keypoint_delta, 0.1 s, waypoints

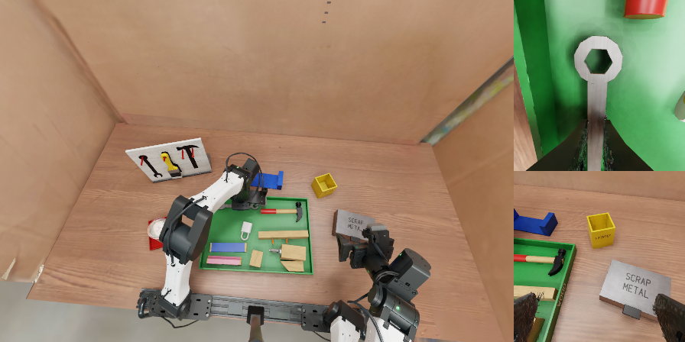R 309 675 148, -6 57 82, 100 -1 8, 96. L -55 855 312, 0 100 -2, 0 -2 -100, 15. Camera 881, 1 87 48, 100 -1 0

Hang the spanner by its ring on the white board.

R499499501498501499507502498 L497436502500501518500500489
